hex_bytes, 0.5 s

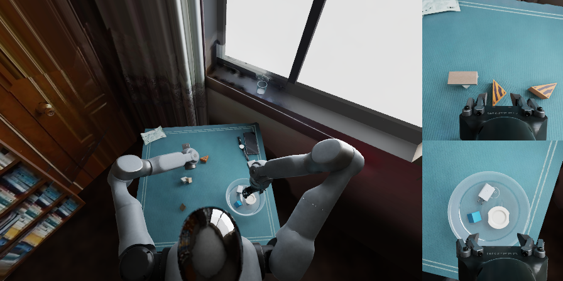R 189 1229 449, 0 100 0, 95 0 30, 77. L -166 1322 698, -9 91 40, 97 0 23, 49. Camera 1357, -2 84 55, 100 2 0

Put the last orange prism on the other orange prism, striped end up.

8008008008008008003D580E7FD87A800800800E4D
